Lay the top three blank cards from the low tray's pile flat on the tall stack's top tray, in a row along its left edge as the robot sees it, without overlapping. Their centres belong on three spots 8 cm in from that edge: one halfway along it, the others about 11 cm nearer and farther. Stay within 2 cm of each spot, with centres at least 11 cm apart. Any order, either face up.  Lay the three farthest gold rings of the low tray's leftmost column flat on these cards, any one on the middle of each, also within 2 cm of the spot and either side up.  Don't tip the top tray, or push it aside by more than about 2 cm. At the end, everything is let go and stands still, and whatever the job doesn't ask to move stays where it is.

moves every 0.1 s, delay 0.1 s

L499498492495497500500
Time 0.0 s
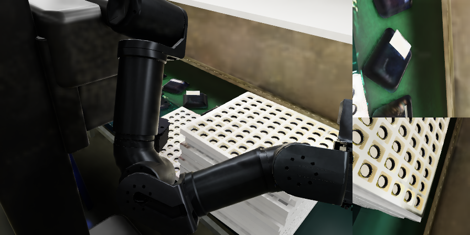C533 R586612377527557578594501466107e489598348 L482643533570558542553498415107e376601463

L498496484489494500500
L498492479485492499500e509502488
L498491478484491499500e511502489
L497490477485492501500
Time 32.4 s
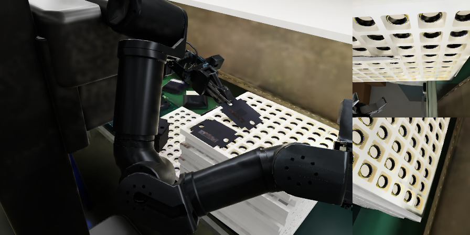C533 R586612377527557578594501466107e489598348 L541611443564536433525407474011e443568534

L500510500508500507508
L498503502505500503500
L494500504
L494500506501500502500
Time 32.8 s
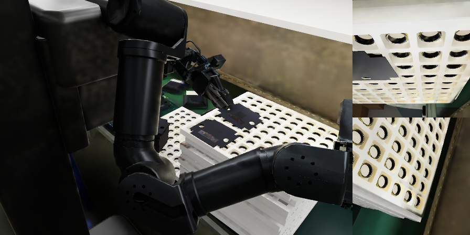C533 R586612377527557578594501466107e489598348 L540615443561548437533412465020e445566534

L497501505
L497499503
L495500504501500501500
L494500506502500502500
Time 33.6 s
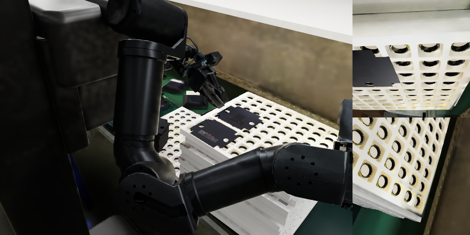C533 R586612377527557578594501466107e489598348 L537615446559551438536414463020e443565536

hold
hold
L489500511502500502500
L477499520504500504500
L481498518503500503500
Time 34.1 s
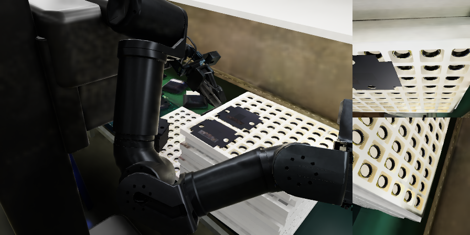C533 R586612377527557578594501466107e489598348 L534615449558554439538416462020e440564538

L479503514504499505500
L473509516507497508500
L479506512505498506500e482501505
L481511505506496508500e490507500
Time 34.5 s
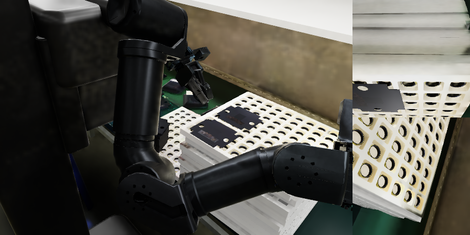C533 R586612377527557578594501466107e489598348 L525617456555563445545422457020e433562542

L479519502508493512500
L476522498508493513500
L477523497509493513500
L476523496509493513500
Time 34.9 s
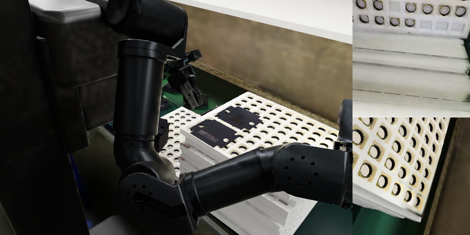C533 R586612377527557578594501466107e489598348 L517625459548578459562437454020e432564541

L476522496508494514500
L476523497508493514500
L478522497508493513500e511517487
L485514495505497508500e506513490
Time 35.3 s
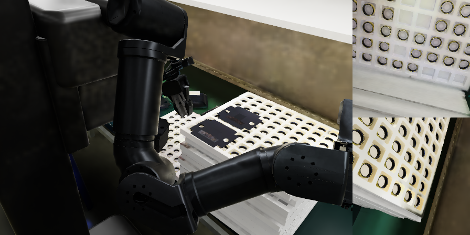C533 R586612377527557578594501466107e489598348 L508634460535591476578458455020e436568538

L488511495503497506500
L488513500505496507500
L487514498505497508500
L491510498504497506500
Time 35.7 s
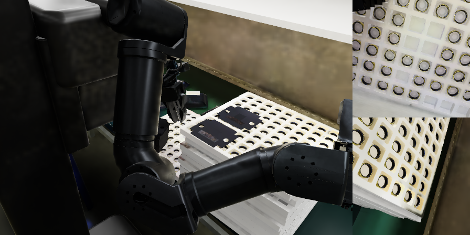C533 R586612377527557578594501466107e489598348 L502640460526595484585470457020e439572534

L493507498503498504500
L493507498502498503500
L494506499502498503500
L494506499502499504500
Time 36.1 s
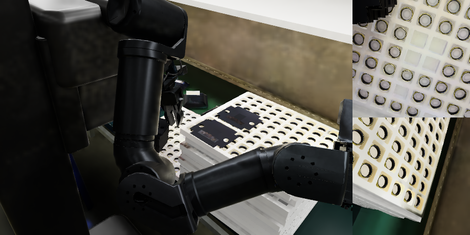C533 R586612377527557578594501466107e489598348 L499643460521597489588477459020e442574532

L495506499502499503500
L494506499502498503500
L495504498501499502500
L498502498
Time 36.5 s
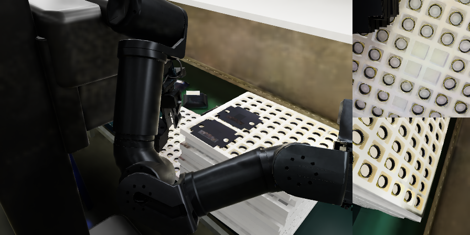C533 R586612377527557578594501466107e489598348 L497645460517598492590482460020e443574530

hold
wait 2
L500505499
L500509499
L497507500
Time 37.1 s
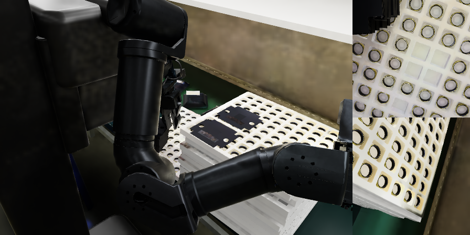C533 R586612377527557578594501466107e489598348 L497646460516598493590482461020e443575530

L494502501
L491500503
L488500505
L487500505
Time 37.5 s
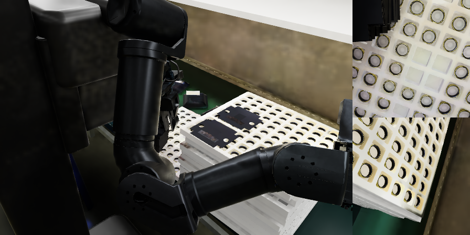C533 R586612377527557578594501466107e489598348 L494647460516598492590482460020e441575531

L487500505
L487500506
L487500506
L488491506500500499500
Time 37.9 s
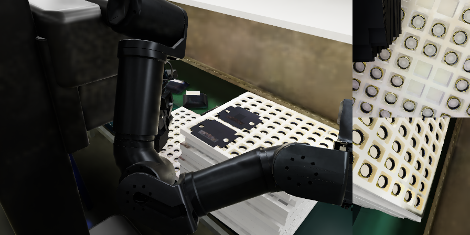C533 R586612377527557578594501466107e489598348 L489648462516598492590482460020e437575533

L488482506499500497500
L482484508496500492500
L475490511494500488500
L467493513494499487500
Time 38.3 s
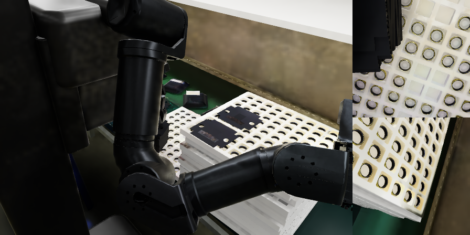C533 R586612377527557578594501466107e489598348 L484642465526596489587472461020e427571538

L464493513493499485500
L462494513492500485500
L462495514493499487500
L476497510496499493500
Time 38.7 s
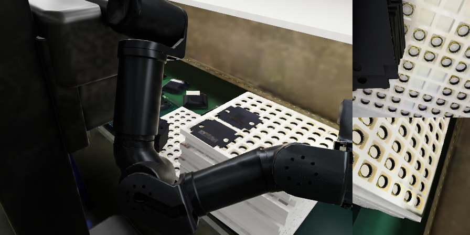C533 R586612377527557578594501466107e489598348 L472638470549585479577447465020e399564543

L481497509497499494500e455482491
L484494509496500491500e452479488
L480498510496499493500
L485498508498499494500
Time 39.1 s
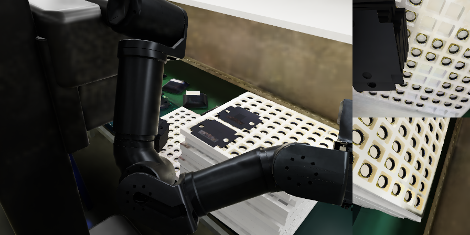C533 R586612377527557578594501466107e489598348 L464636473558577473570436468020e379555540

L488498507498499496500
L490498506498499496500
L493499506499499496500
L493500504499499497500
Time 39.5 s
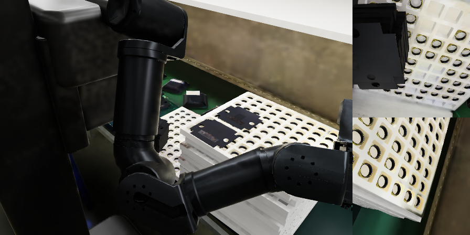C533 R586612377527557578594501466107e489598348 L460635474564572471565430471020e370550536

L493499504499500497500
L492499504498500498500
L493499505499500498500
L497499504
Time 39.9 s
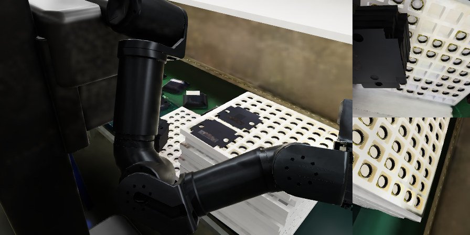C533 R586612377527557578594501466107e489598348 L457635476567568470562426473020e365547533

L500500502
hold
hold
L500504501497500494500
L500508502495500488500
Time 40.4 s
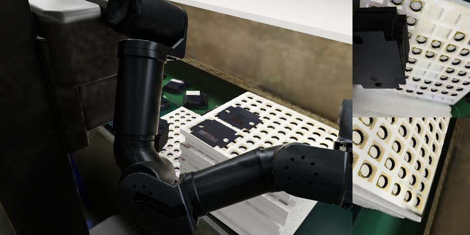C533 R586612377527557578594501466107e489598348 L456635476567567470562426473020e363546532

L495515502494500486500
L495517501493500484500
L494519501492500485500
L494518500492501485500
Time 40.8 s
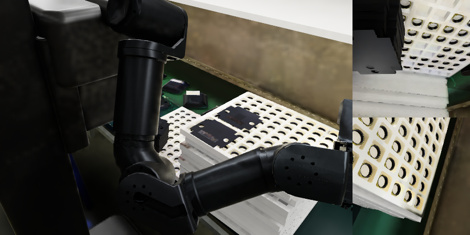C533 R586612377527557578594501466107e489598348 L457638478583544464540410482020e369551535

L494518500493501484500
L495519500493501484500
L496517499493501485500
L497515500494501487500
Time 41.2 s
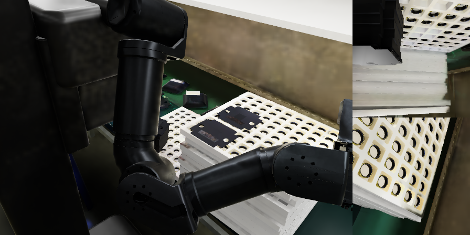C533 R586612377527557578594501466107e489598348 L455643478590520461519402492020e379561538

L502511497496501492500e510522493
L509507494498500496500e506515494
L513502493
L515500493
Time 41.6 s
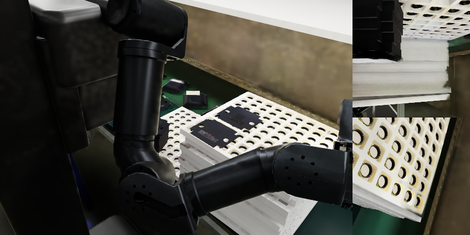C533 R586612377527557578594501466107e489598348 L456648478591506459505400498020e384570536

L510496496500500500490
L504492498500500500490
L501493501500500500483
L500495501500500500488
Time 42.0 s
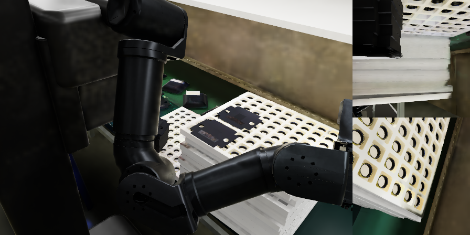C533 R586612377527557578594501466107e489598348 L460646476591505459505400498008e385571536

L500494500
L500492500
L504478500
L509465500501501501500
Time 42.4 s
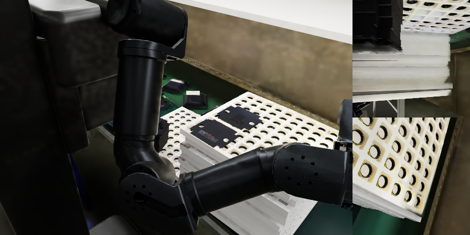C533 R586612377527557578594501466107e489598348 L460643475591505459505400498002e384569536

L525461498502504502499
L539463496502507503499
L549462495503508502499
L551463495504508502499e509492507
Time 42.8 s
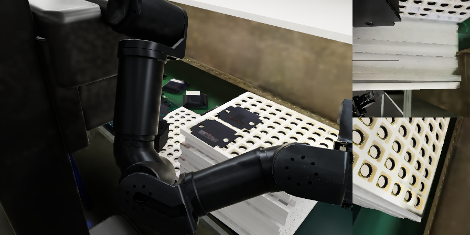C533 R586612377527557578594501466107e489598348 L470630473587512452511401495002e382560539

L552463493504509501499e515495508
L552463494503508501499
L552463492503509502499
L551462491504510502499
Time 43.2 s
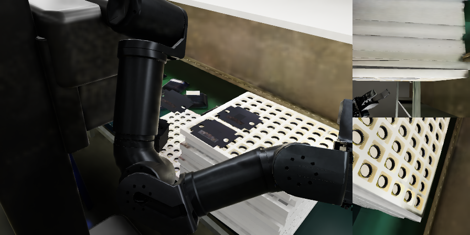C533 R586612377527557578594501466107e489598348 L488619470581519444516402490002e387558542

L552462491504510502499
L552463492504509502499
L547467493504508501499e543494505
L541470494504508501499e539495502
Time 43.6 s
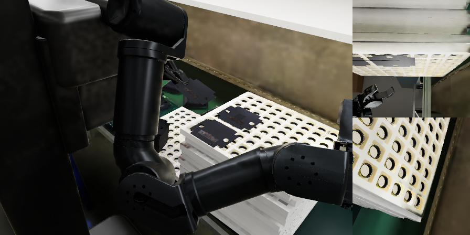C533 R586612377527557578594501466107e489598348 L510604466570527434521404483002e406555547

L524482497502504500499
L510492500
hold
hold
